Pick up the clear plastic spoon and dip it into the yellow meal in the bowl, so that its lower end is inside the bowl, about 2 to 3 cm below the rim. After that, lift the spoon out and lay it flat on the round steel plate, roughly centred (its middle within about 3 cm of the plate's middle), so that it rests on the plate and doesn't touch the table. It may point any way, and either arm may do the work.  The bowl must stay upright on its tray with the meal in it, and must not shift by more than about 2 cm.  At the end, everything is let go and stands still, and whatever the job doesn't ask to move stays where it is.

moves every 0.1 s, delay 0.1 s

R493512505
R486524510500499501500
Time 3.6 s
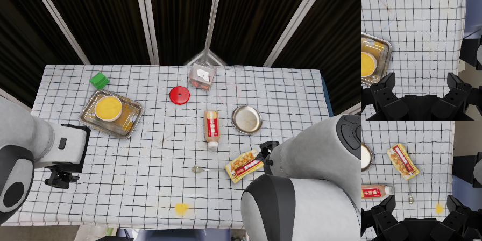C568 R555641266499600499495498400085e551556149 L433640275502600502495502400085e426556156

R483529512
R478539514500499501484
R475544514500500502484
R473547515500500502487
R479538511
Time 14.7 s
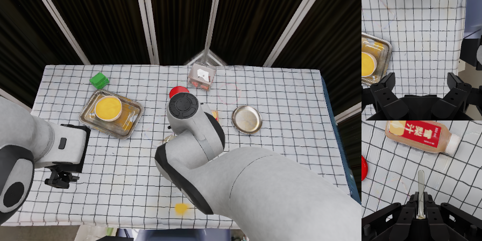C568 R506687313505599514535511407008e541556220 L433640275502600502495502400085e426556156

R469491532507488491492
R468491534507487491492
R471493532507488491492
R469493532507488491492
R467493533508487490492
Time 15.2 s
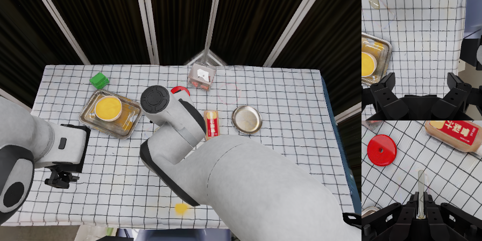C568 R493683322510597523552514416008e537559224 L433640275502600502495502400085e426556156

R469493532508488491492
R466493532508487491492
R465493533508486490492
R468494532508487490492
R466494533508486490492
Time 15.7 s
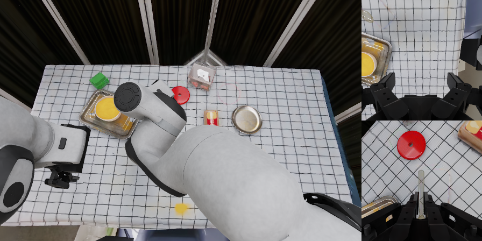C568 R480680331513594532568516428008e532563229 L433640275502600502495502400085e426556156

R464494533508485490492
R466495532508486491492
R464495532509485490492
R462495532509484490492
R464496530509486490492
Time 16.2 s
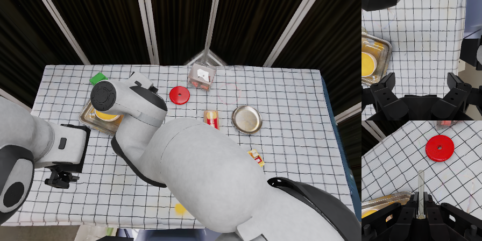C568 R467677340513590542581515443008e526569233 L433640275502600502495502400085e426556156

R462497530509485490492
R460497531509485490492
R463498529509486491492
R461499530510486491492
R458500530510485490492
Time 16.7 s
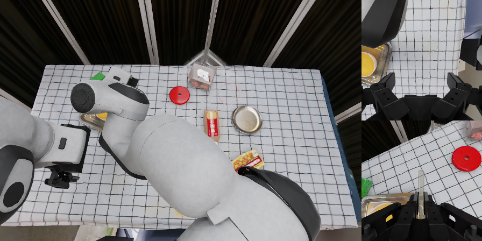C568 R453676348511585551591511461008e519576237 L433640275502600502495502400085e426556156

R461500527510486491492
R458502527510485490492
R457504527511484490492
R461504525510486491492
R461509524509488492492
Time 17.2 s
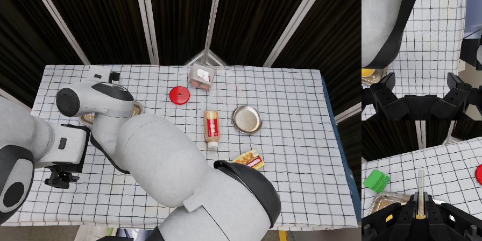C568 R439677355508580559598505480008e513585241 L433640275502600502495502400085e426556156

R462512523508491494492
R470510520507493495492
R475514515506496496492
R480515510506498497492
R484513508505499497492
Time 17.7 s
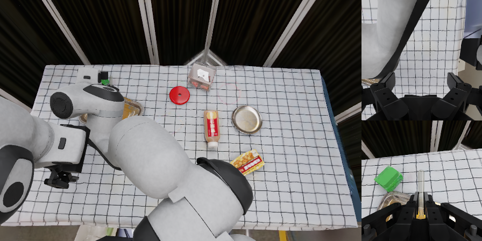C568 R429683359505578563599502490008e507596244 L433640275502600502495502400085e426556156

R489510504505500497492
R492507502505500497492
R494504500505500498492
R496501500505500498492
R496500500505501499492
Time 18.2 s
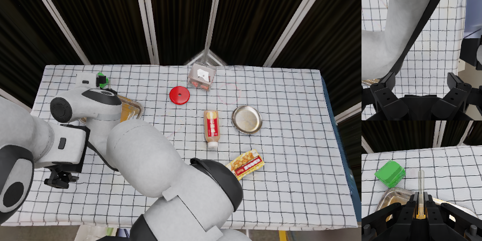C568 R427688358505578563600500492008e505601245 L433640275502600502495502400085e426556156

R497501499505501499492
R497503497505501499492
R497505495505501499492
R498505495504501499492
R498505495504501500492
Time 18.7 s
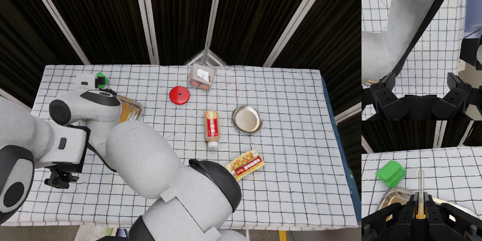C568 R426688358505577564600500492008e504601244 L433640275502600502495502400085e426556156

R499506496503501500492
R499506496503501500492
R499505496503501500492
R499505496503501500492
R499505496
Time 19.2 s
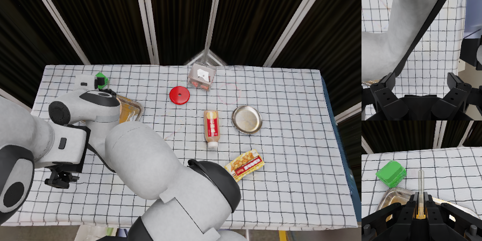C568 R426688358506576565600500492008e504601244 L433640275502600502495502400085e426556156

R499505496
R500505496
R500505497
R500505497
R500505497
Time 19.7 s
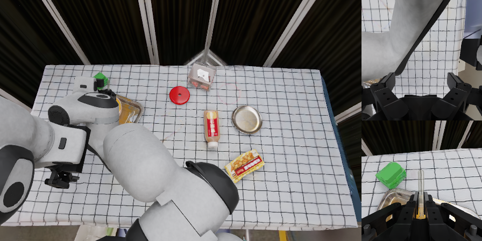C568 R426688358507574567600500491008e503601243 L433640275502600502495502400085e426556156

R500504496
R500504496
R500504496
R500504497
R500504497
R500503497
R500503497
R500503497
R500503497
R500503497
R500503497
R500503497
R500503497
R500503497
R500503497
R500503497
R500502497
R500502498
R500502498
R501493502
R501484507
R516471508497501500492
R531458510496502500492
R545456508494502501492
R553457505492502501492
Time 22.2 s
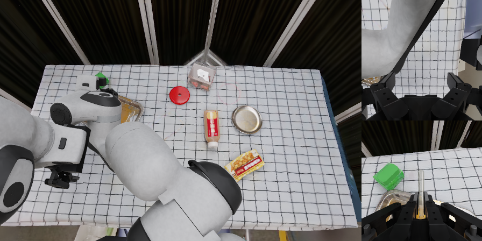C568 R429687359507575566599501489008e505599244 L433640275502600502495502400085e426556156

R555462499491502501492
R540471495493501501492
R538476492493500501492
R539480490493500502492
R544481491492500502492
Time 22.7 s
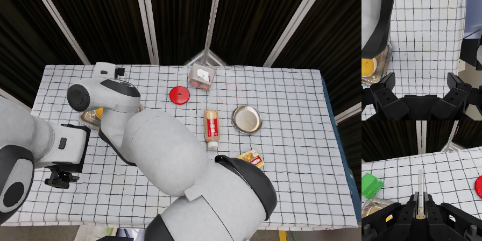C568 R446680360509580560599501484008e514587244 L433640275502600502495502400085e426556156

R535480494494500502492
R538479495494500502492
R540479495494500502492
R544480494493500502492
R534480496495499502492
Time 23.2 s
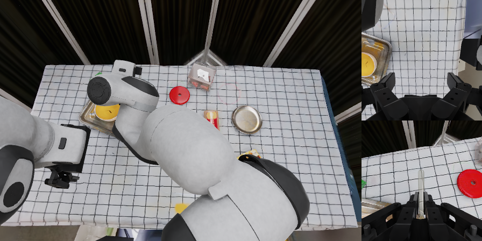C568 R460680358509584553598502480008e521580243 L433640275502600502495502400085e426556156

R536481496495500502492
R538482495494500502492
R543483494493500502492
R532482496495499502492
R535482497495499502492
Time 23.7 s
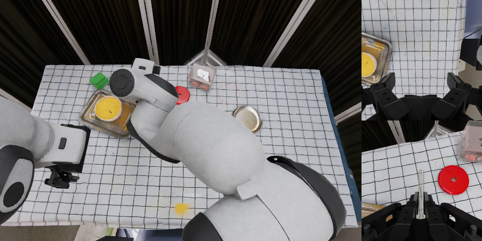C568 R475681356510588546597502476008e529575242 L433640275502600502495502400085e426556156

R536483496495499502492
R541484496494500503492
R532483498496499502492
R534483498496499502492
R536485497496499503492
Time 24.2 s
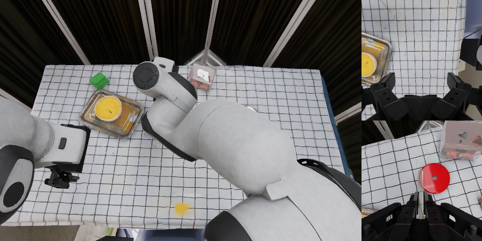C568 R489682355510591540596501473008e535572241 L433640275502600502495502400085e426556156

R540486496495500503492
R531485498496499503492
R533485499496499503492
R534486498496499503492
R540487498495499503492
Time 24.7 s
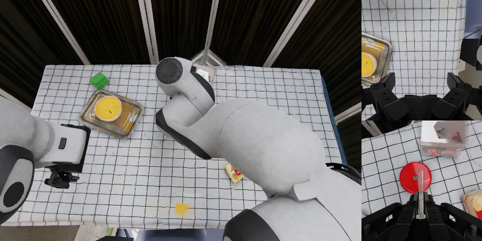C568 R503684352509594533595502469008e541569240 L433640275502600502495502400085e426556156

R531486499497499502492
R533486499496499502492
R534487498496499503492
R539489497495499503492
R530487499496499502492
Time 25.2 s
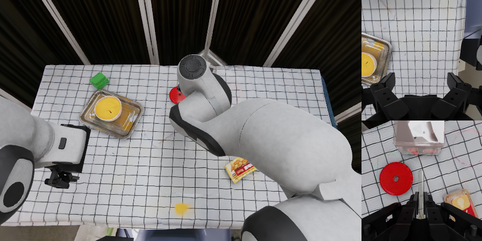C568 R517686350508596527594502466008e547568239 L433640275502600502495502400085e426556156

R533488499496499502492
R534489498495499502492
R539490497494499502492
R530488498495499502492
R532489498495499502492
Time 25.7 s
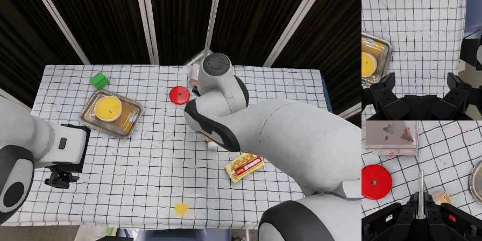C568 R531689349507598521593502462008e552568239 L433640275502600502495502400085e426556156

R534490497495499502492
R539492497494499502492
R530490499495499502492
R531492499495499502492
R532495500495499503492
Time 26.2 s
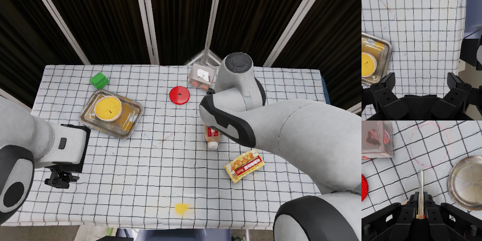C568 R545691346506599515591500459008e557568239 L433640275502600502495502400085e426556156

R536498499494499504492
R528496502495498503492
R530499503495498503492
R531502504495499503492
R536504505495499504492
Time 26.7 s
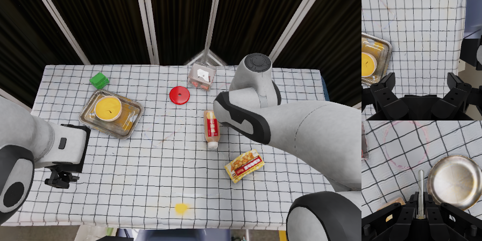C568 R558694342506600508590498456008e562568239 L433640275502600502495502400085e426556156

R528501508496498504492
R531503510498498503492
R531504511499497503492
R531505511500497502492
R525502513501497502492
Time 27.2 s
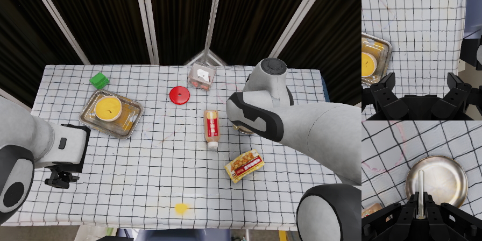C568 R570700339504600503589497455008e566570240 L433640275502600502495502400085e426556156

R521503515502497502492
R517503517503496502492
R514503518503496502492
R513502518503496502492
R510501519503496502492
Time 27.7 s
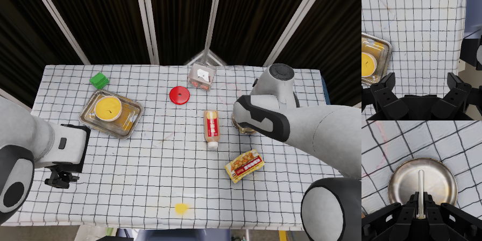C568 R577705337504600502589497454008e569572241 L433640275502600502495502400085e426556156

R508500519503496502492
R507500520503496502492
R506498520503496502492
R506498520503496501492
R506500520503497501492
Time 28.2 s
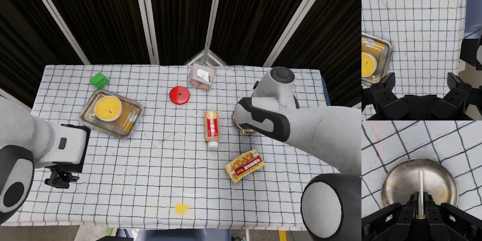C568 R578708336503600501589498455008e570574243 L433640275502600502495502400085e426556156

R506500520503497501492
R505499519503497501492
R505499519503497501492
R505499519503497501492
R505499519503497501492
R505499519503497501492
R505499517502497501492
R503498512
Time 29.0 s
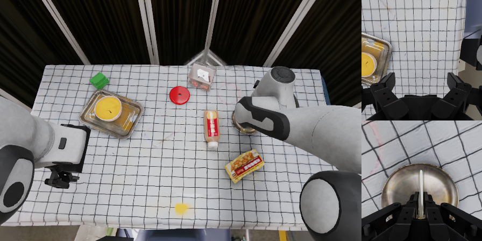C568 R579709339503600503590499456008e571575244 L433640275502600502495502400085e426556156

R501496507
R500495503
R499496499
R498496497
R498497496
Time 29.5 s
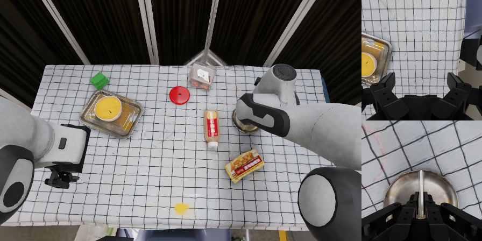C568 R580709342502600505590500457008e571577245 L433640275502600502495502400085e426556156

R498497496
R498497496
R499497496
R499497496
R500497497
R500497498
R500497498
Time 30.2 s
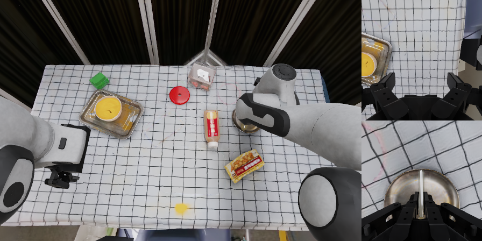C568 R579709342502600504590500457008e572577245 L433640275502600502495502400085e426556156

R500498498
R500499498
hold
R500500498
R500501498
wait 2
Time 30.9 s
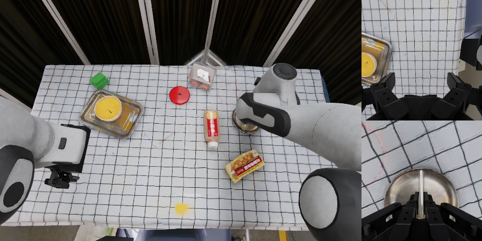C568 R579708342502600504590500457008e571576245 L433640275502600502495502400085e426556156

hold
hold
hold
hold
R500500501501500500520
R500500501501500500520
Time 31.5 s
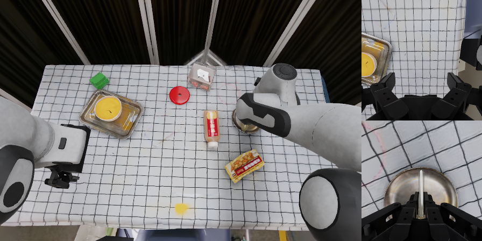C568 R579708341502600503590499457008e571576244 L433640275502600502495502400085e426556156

R500500501501500500527
R500500501501500500519
R500496501501500500524
R500492501501500500515
R500480501501500500532
